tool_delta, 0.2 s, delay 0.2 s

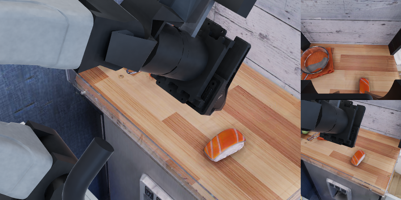R 73 473 481, 56 64 52, 67 0 -74, 49. Camera 571, 0 71 71, 100 0 0

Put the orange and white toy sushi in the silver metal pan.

R474522486492498507501
